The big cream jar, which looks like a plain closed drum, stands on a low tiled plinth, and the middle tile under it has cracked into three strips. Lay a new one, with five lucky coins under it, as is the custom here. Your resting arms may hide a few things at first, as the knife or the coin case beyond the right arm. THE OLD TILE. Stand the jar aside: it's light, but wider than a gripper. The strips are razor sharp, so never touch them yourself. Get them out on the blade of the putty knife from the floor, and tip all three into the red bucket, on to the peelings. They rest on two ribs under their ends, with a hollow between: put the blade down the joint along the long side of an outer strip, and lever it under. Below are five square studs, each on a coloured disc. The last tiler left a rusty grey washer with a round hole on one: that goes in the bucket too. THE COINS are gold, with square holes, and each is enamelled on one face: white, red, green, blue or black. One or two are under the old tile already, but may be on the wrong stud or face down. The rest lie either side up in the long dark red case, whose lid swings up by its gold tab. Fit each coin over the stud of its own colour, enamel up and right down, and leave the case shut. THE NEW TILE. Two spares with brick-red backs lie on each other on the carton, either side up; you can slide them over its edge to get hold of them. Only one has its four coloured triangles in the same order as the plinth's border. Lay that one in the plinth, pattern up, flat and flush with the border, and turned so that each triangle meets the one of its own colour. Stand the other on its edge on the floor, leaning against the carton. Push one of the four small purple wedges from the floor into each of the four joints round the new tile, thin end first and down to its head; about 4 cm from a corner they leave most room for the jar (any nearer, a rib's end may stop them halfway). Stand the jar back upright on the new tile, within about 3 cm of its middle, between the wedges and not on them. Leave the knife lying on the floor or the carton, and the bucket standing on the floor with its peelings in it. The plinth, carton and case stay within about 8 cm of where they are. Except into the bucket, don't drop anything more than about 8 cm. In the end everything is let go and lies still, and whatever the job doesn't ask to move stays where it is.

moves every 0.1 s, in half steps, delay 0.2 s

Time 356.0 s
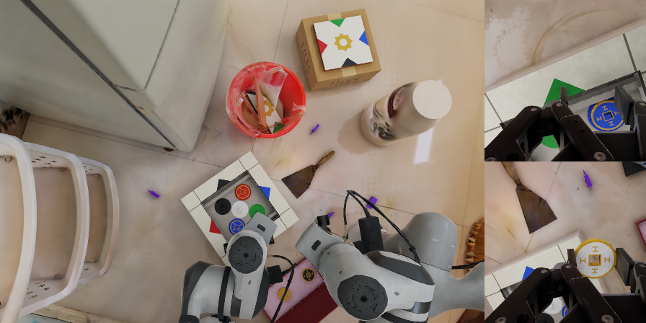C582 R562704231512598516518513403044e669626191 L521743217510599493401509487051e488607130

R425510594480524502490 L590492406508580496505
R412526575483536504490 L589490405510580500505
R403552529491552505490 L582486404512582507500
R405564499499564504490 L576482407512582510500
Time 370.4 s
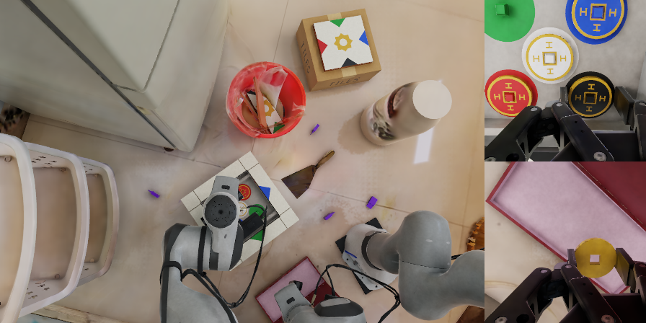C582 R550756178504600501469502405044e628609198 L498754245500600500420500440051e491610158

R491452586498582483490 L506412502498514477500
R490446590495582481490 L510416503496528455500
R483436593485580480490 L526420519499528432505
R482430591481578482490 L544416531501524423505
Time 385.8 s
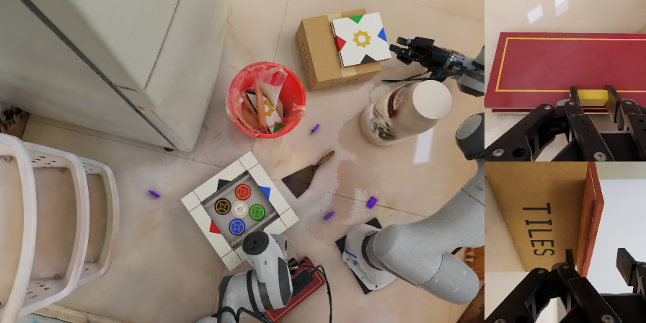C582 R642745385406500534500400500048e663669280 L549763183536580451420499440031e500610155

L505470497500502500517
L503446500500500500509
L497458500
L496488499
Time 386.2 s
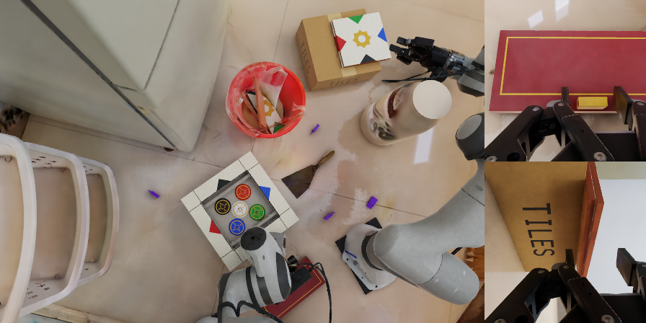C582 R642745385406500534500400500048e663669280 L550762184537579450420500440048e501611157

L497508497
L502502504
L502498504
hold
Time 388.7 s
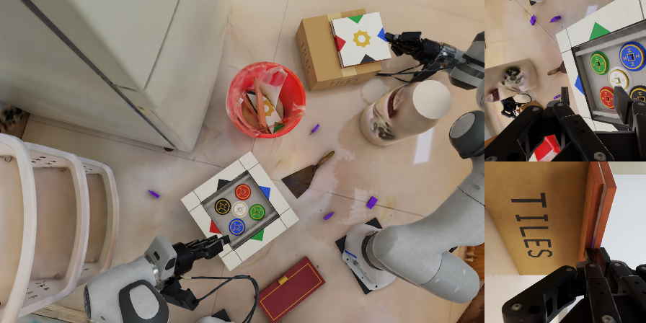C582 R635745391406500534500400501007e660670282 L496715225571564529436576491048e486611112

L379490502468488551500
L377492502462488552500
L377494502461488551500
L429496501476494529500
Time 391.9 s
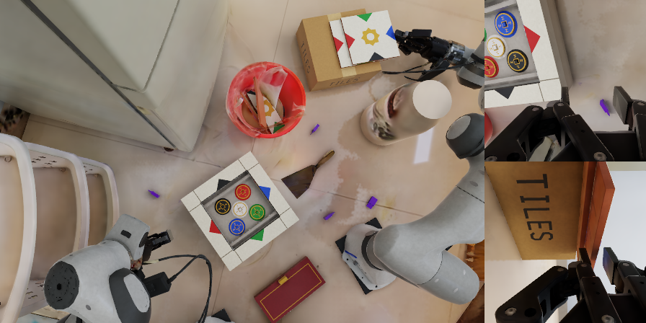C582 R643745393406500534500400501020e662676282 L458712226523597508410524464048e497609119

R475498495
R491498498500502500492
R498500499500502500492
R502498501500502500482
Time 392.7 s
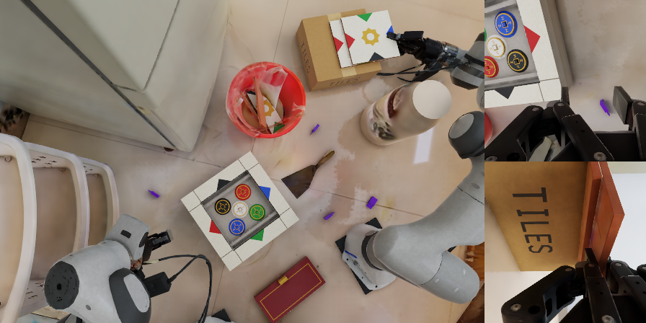C582 R637745391406500534500400500008e660672282 L458712226523597508410524464048e497609119

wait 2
R500490500
R500482500
R500458500
R498440499
R471428494497498497492
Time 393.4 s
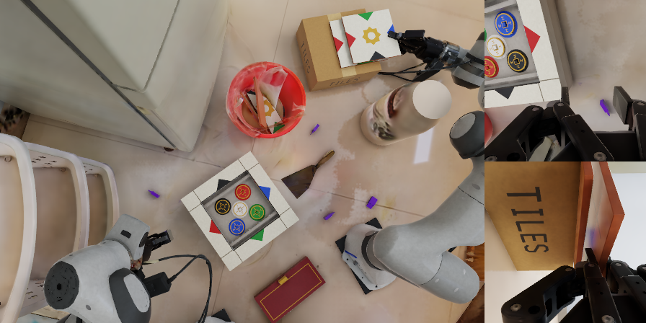C582 R637742392406500534500400500008e660669281 L458712226523597508410524464048e497609119

R445430488495496496492
R413442486492496491492
R406448485492496488492
R406448488493500484492
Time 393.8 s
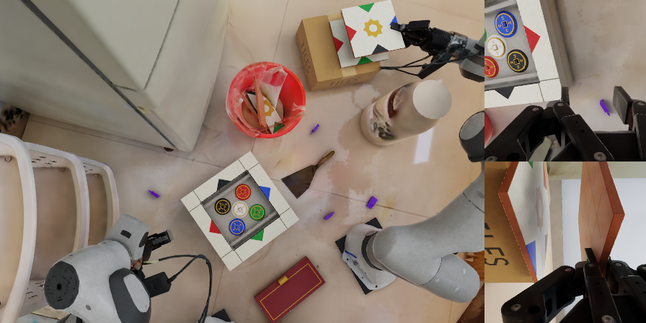C582 R627726390405505532496400503008e654654278 L458712226523597508410524464048e497609119

R409446495492502481492
R408448505493508471492
R406452511492510465492
R404456509495508452492
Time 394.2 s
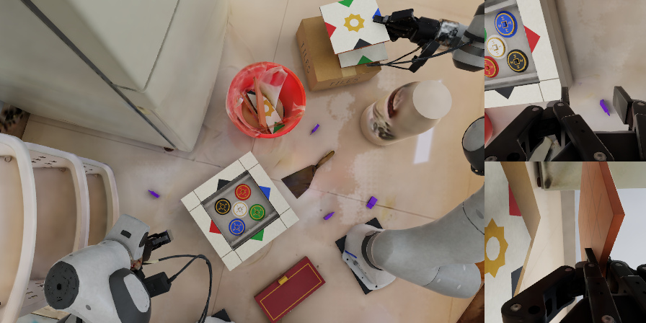C582 R610717389407518532484402508008e642638272 L458712226523597508410524464048e497609119

R407458503497506443492
R420470496501504439492
R426480486505500437492
R438506475511494436492
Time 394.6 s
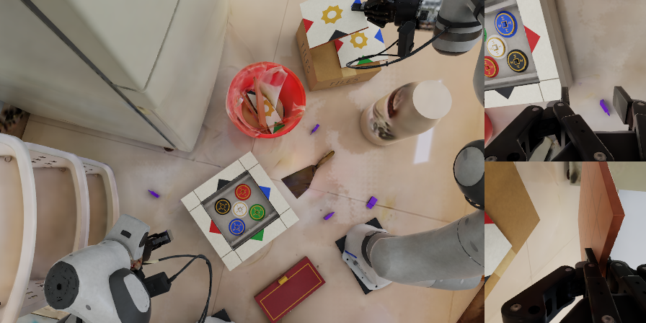C582 R590707391422551536449415511008e626623261 L458712226523597508410524464048e497609119

R442516470515490437492
R442534460520486441492
R447542457526482444492
R455554458526482449492
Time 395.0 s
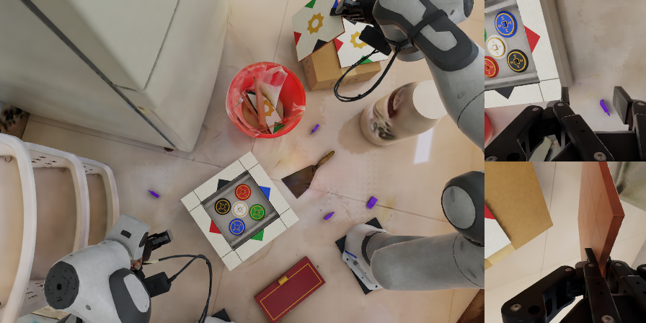C582 R575708385450578538416446499008e615617251 L458712226523597508410524464048e497609119

R461558460524484452492
R484562479515492469492
R501562496510498485492
R518558510504498495492
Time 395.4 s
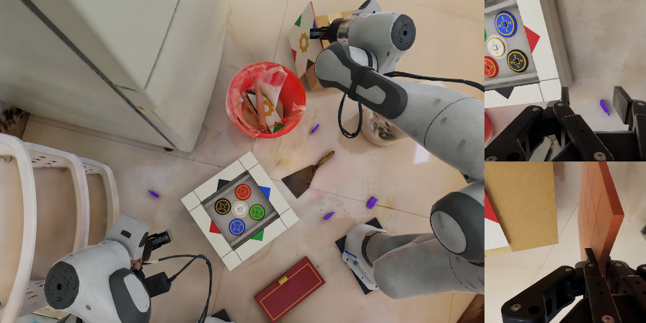C582 R565720375473584547404480480008e609616247 L458712226523597508410524464048e497609119

R512554510
R501526506
R496504507
R493490505
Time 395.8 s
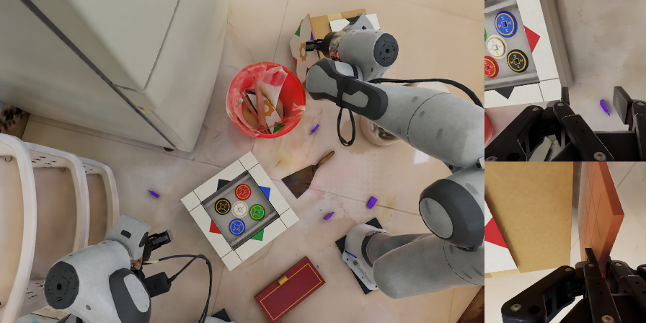C582 R568733375477584548403485480008e607619252 L458712226523597508410524464048e497609119

R496494502
R496498502
R497496503
R497496503
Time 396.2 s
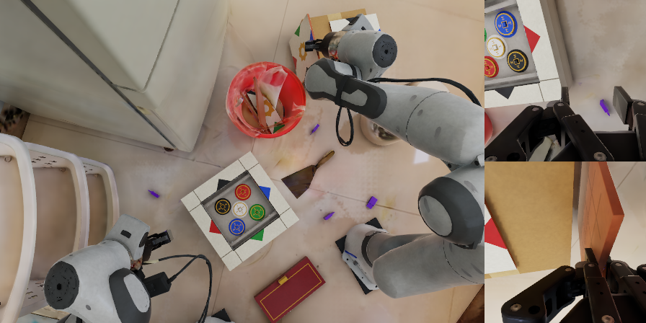C582 R567733376476584549403485479008e607620253 L458712226523597508410524464048e497609119

hold
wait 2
R509506502
R517510504
R521512507
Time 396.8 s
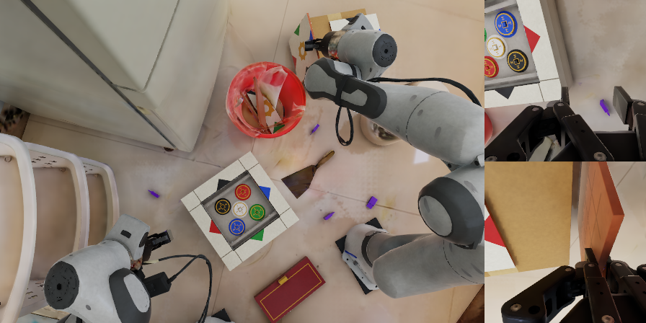C582 R567732376476584549403485479008e607620253 L458712226523597508410524464048e497609119

R518512507
R505508504
R500506503
R499506502
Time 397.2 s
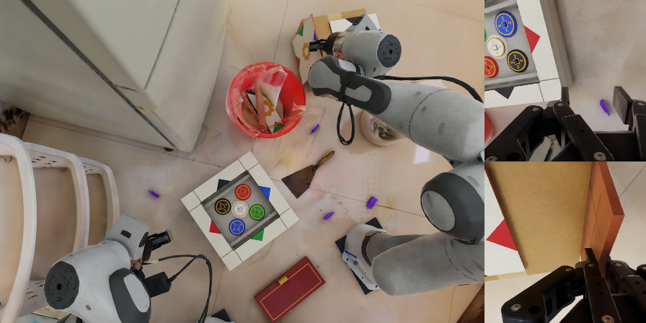C582 R571735377476584549403485479008e608620255 L458712226523597508410524464048e497609119

R499508502
R499508502
R499506502
hold
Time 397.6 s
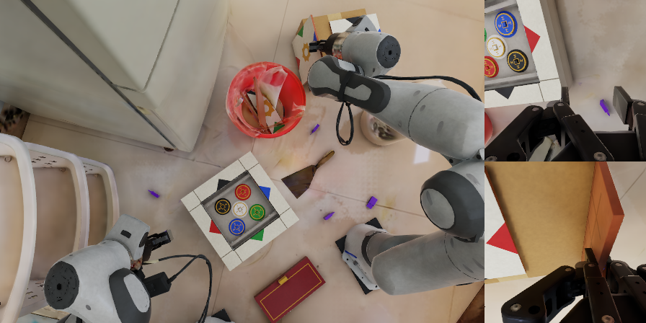C582 R571736377476584549403485479008e608621255 L458712226523597508410524464048e497609119

hold
hold
hold
R500500503501500498514
R499498502501500498506
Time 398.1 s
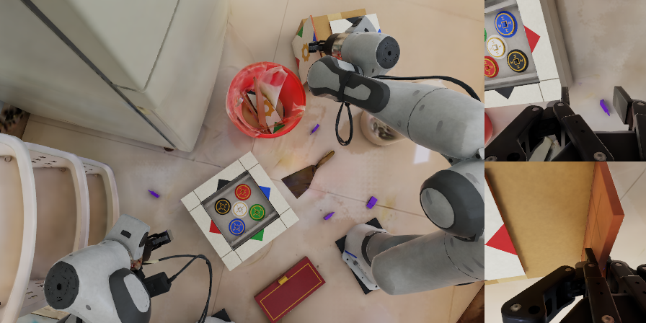C582 R571736377476584549403485479008e608621256 L458712226523597508410524464048e497609119

R500498500500500500517
R500502497498500499508
R503502497498500499523
R498500496497500500514
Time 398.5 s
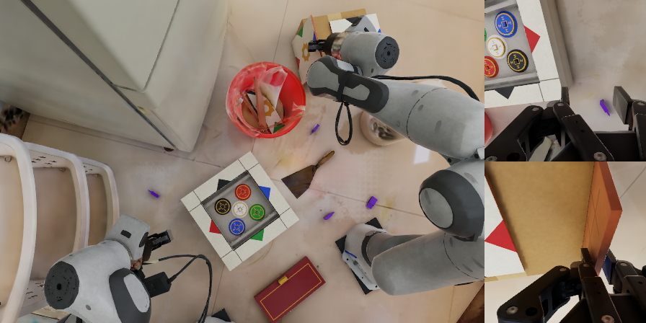C582 R571736377477584550403485479021e608621256 L458712226523597508410524464048e497609119

R507476482499500502513
R515448469
R520434454
R520438454
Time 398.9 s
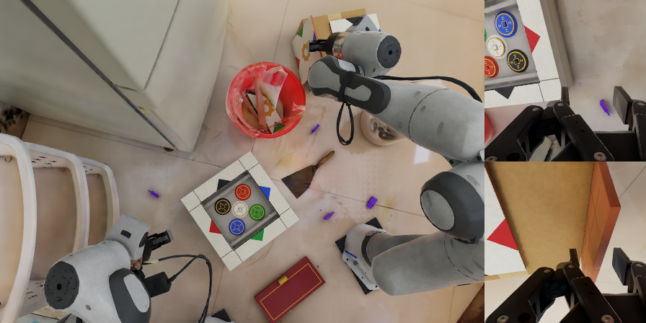C582 R572733376476584550403485479040e609620253 L458712226523597508410524464048e497609119

R532486511487516515500
R547526562475532534500
R576536596472522537505
R590516589474508535505
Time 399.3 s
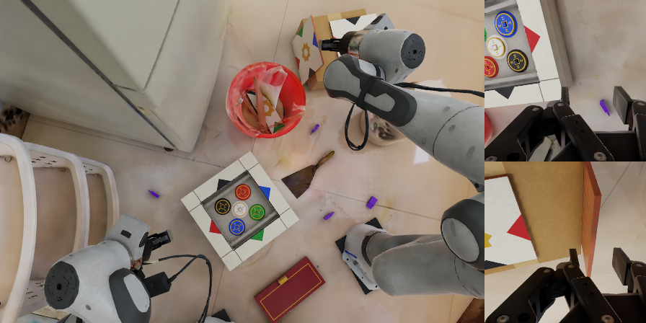C582 R580726375472585545404472494040e614616247 L458712226523597508410524464048e497609119

R602494565477500538505
R608494561480498540500
R614506550485500547500
R615506543489500551500
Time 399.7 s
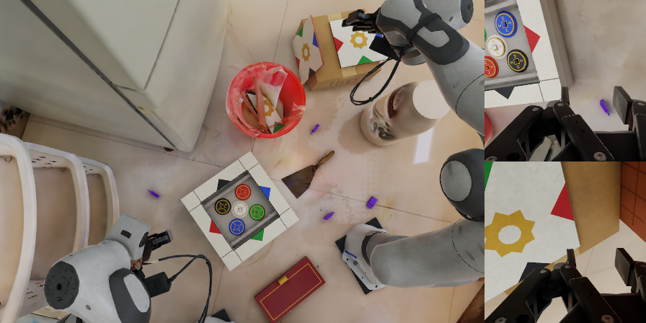C582 R602727391450581532416446505046e624626263 L458712226523597508410524464048e497609119

R618510520496500559500
R617518503498498566500
R607536471506498572500
R598546451511498574500
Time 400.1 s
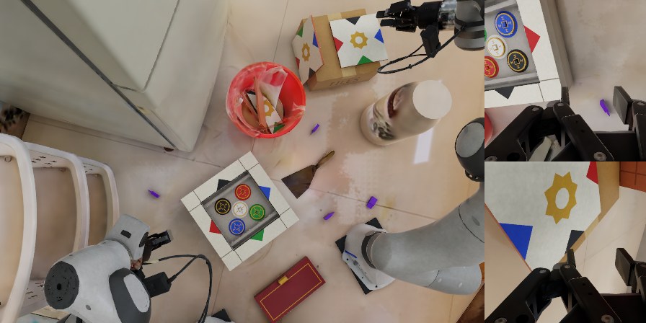C582 R625729396425559529441420510046e641639273 L458712226523597508410524464048e497609119

R567556441514500568500
R547558446513498563500
R495552481508498535500
R464544509504498508500
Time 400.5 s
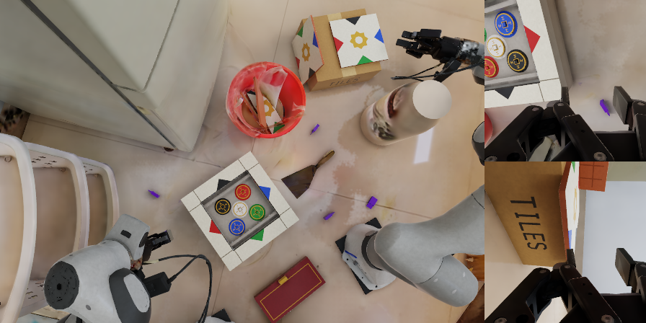C582 R645739384406510532491400502046e664661276 L458712226523597508410524464048e497609119

R458514520498496493500
R484500507
R512502492
R508504491
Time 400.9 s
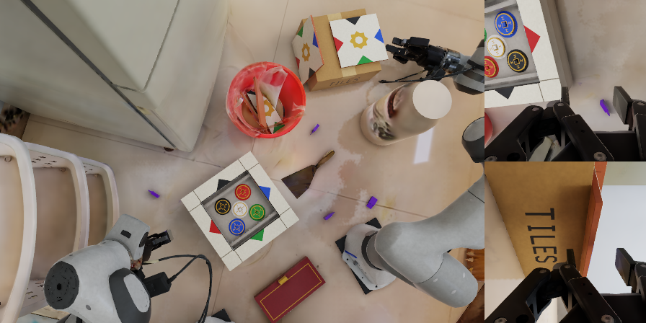C582 R640746385405501531499400500046e666671278 L458712226523597508410524464048e497609119

R493504499
R493502502
R504502498
R507500495
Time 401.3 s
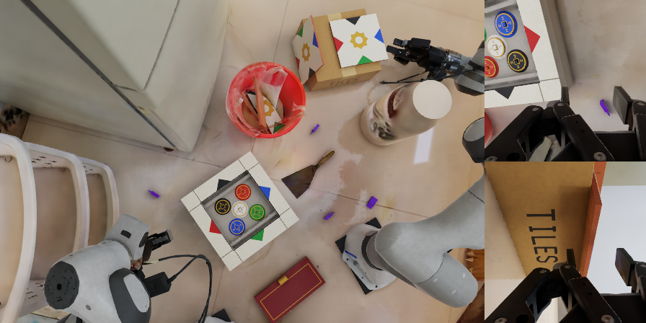C582 R640746384405500530500400500046e667672278 L458712226523597508410524464048e497609119

hold
hold
hold
hold
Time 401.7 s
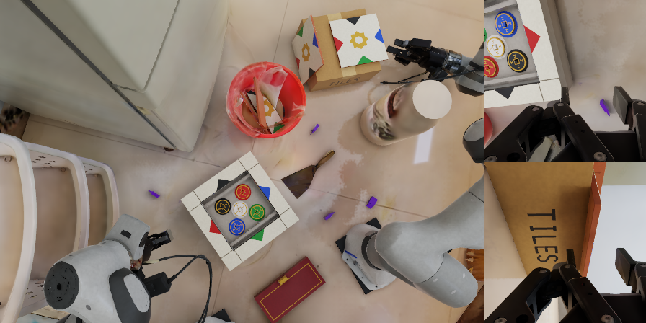C582 R641746384405500530500400500046e667671278 L458712226523597508410524464048e497609119

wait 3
R480500509500502500492
R459500518500502500492
R445500522500500500485
R452500520502500501491
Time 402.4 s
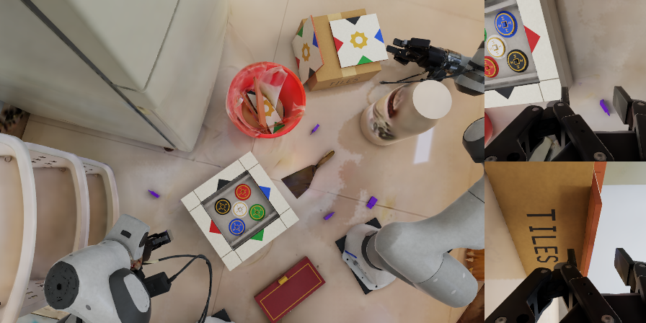C582 R639746385405500531500400501041e666671278 L458712226523597508410524464048e497609119

R471498513502502501488
R480500509502502501495
R488498505500500500485
R495498503500500500488
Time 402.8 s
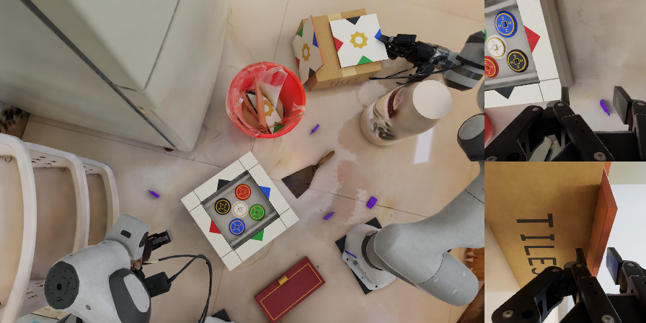C582 R630746388405500531500400500025e663670280 L458712226523597508410524464048e497609119

R502500501500502500479
R501500498500500500488
R498500499500500500489
R498500499500500500492
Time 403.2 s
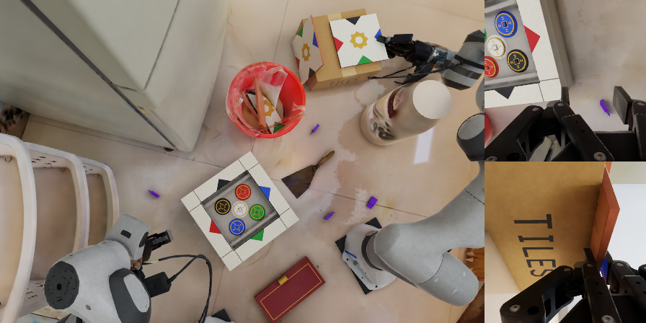C582 R629746389405500531500400500008e662670280 L458712226523597508410524464048e497609119

R500500500502500501492
R500500500502500501492
hold
R500492500
R500484500
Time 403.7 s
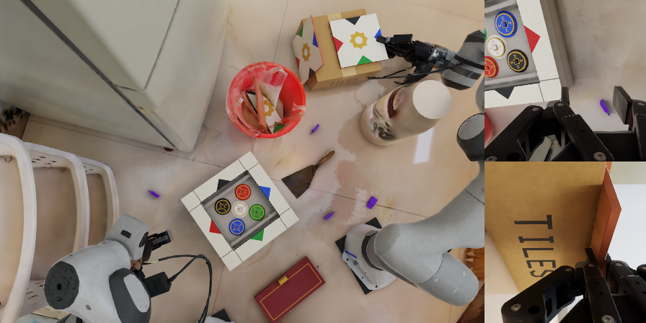C582 R629746389405500531500400500008e662669280 L458712226523597508410524464048e497609119

R500458500
R500438500
R486418514502500488492
R468414526502500478492
R447412542502500466492
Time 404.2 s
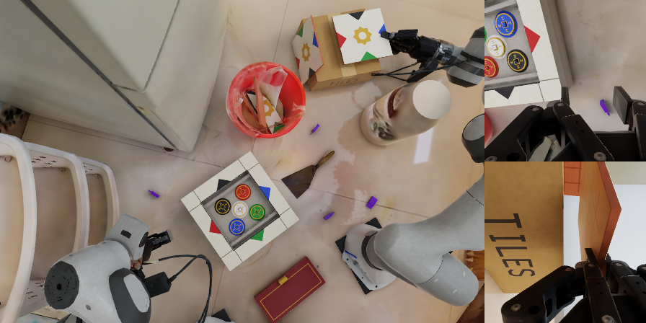C582 R629735390405502531498400498008e659661278 L458712226523597508410524464048e497609119

R441416547506500461492
R442418543505502460492
R439418533503502461492
R432418517501504462492
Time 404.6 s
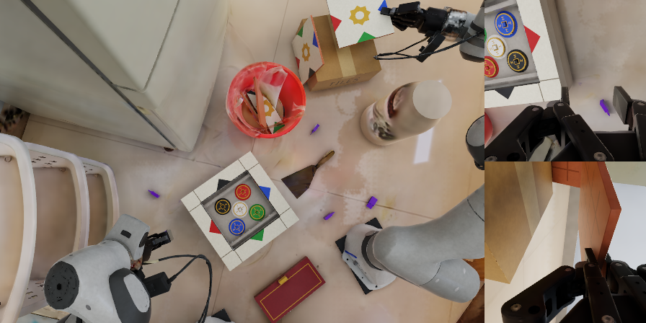C582 R618718398408523531474404494008e649646275 L458712226523597508410524464048e497609119

R425420506499506463492
R422428485497508466492
R421432474494510466492
R422436462494512469492
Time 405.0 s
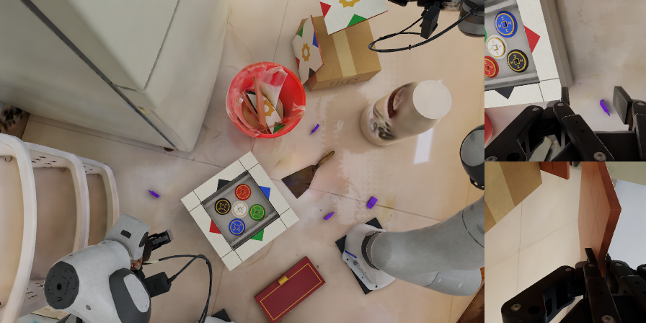C582 R603700402419547534448415494008e635631267 L458712226523597508410524464048e497609119

R419434460493512471492
R421442451492510475492
R423444449492510475492
R426454439497510479492
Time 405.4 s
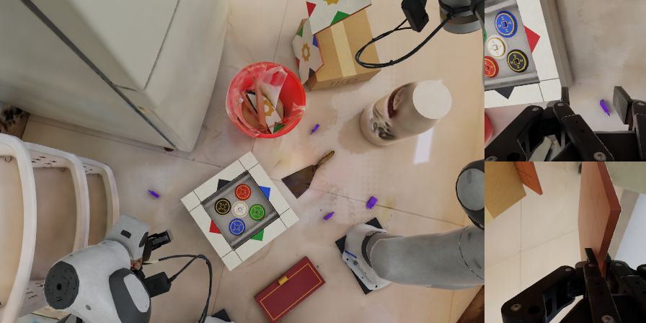C582 R585685394433565537431428502008e623618253 L458712226523597508410524464048e497609119

R425460431497510482492
R430474419499506489492
R433478414501504493492
R438486408
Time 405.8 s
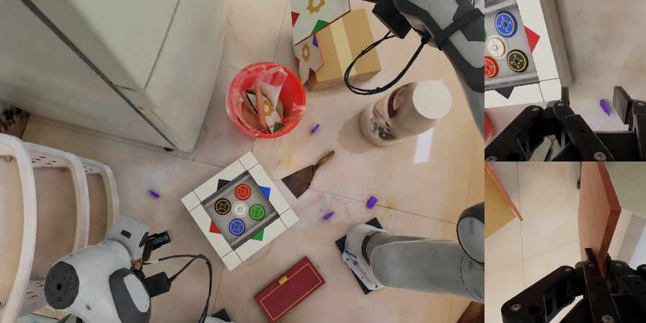C582 R568676380445575537422438509008e618612238 L458712226523597508410524464048e497609119

R439490404
R439492404503504497492
R440492406
R437490404
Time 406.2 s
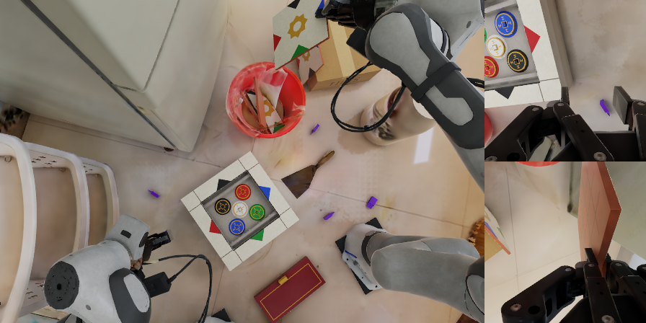C582 R554673360447576538420440510008e617608221 L458712226523597508410524464048e497609119

R438490405503502500492
R443492406
R442496403504500501492
R450506400504496501492
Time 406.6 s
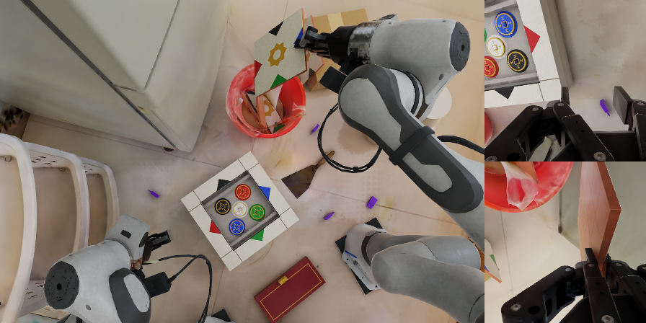C582 R540671339448576539420441510008e617608205 L458712226523597508410524464048e497609119

R456514396505492504492
R467526395503486505492
R471530396505482507492
R481538397504480508492e543518450
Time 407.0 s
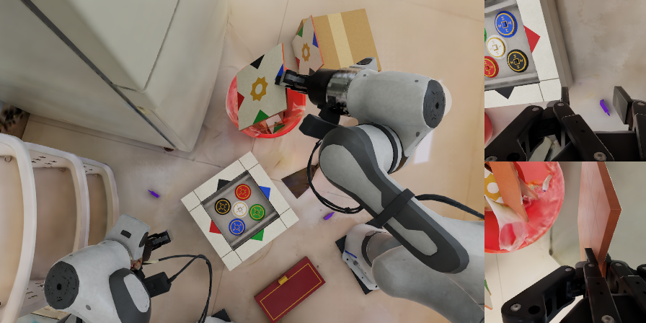C582 R528674314444574537421439503008e623610190 L458712226523597508410524464048e497609119

R484542396505478509492e551518459
R489546397505476509492
R487546399505476509492
R487546399504476511492
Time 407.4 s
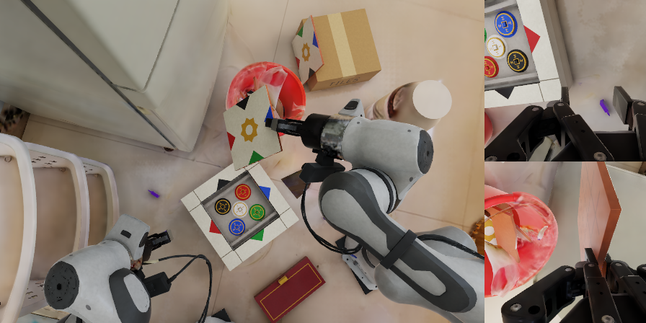C582 R525683294436571530424436490008e631613182 L458712226523597508410524464048e497609119

R487544399504478511492
R489544397505478509492
R487544396505476509492
R486544398505476509492
